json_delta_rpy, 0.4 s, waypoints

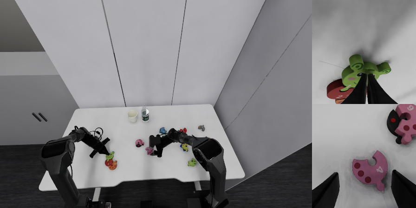R 309 -20 38, 0 59 -81, 100 0 0, 61. L 303 270 27, -19 -51 -84, 67 -69 27, 0. Camera -81 -15 880, 69 -4 -72, -5 -100 1

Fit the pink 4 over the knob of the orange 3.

{"right": {"position": {"x": 6.1, "y": 20.4, "z": -10.5}, "rotation": {"roll": 0.2, "pitch": -0.5, "yaw": 1.5}, "grip": 0.62}, "left": {"position": {"x": -1.1, "y": 0.4, "z": -4.0}, "rotation": {"roll": 0.5, "pitch": 0.3, "yaw": -0.3}}}
